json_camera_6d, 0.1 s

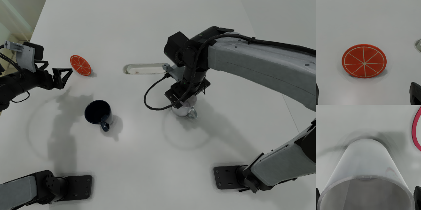R 98 -28 525, 0 40 92, 79 -56 25, 97. L -360 -133 507, 26 -55 79, 95 29 -11, 97. Camera 560, 2 -39 -92
{"right": {"position": [0.098, -0.028, 0.525], "rotation": [-0.611, -0.727, 0.313, 0.792, -0.559, 0.246], "gripper": 0.097}, "left": {"position": [-0.360, -0.133, 0.507], "rotation": [0.169, -0.785, -0.596, 0.950, 0.291, -0.113], "gripper": 0.097}}

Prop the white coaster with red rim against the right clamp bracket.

{"right": {"position": [0.097, -0.033, 0.508], "rotation": [-0.617, -0.722, 0.312, 0.787, -0.562, 0.256], "gripper": 0.098}, "left": {"position": [-0.360, -0.133, 0.506], "rotation": [0.169, -0.784, -0.597, 0.950, 0.291, -0.112], "gripper": 0.098}}
